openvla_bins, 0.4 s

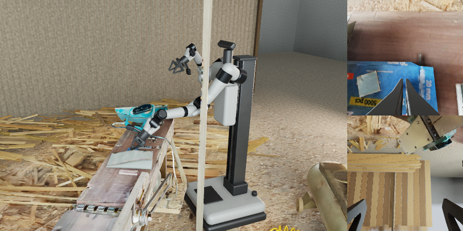R -10 -316 2167, -75 66 -4, 34 34 -88, 89. L -238 189 1765, -66 73 16, 0 -21 98, 3. Camera 818, 0 -94 -34

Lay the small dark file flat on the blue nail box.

128 128 128 128 128 128 253 153 122 132 139 123 126 34
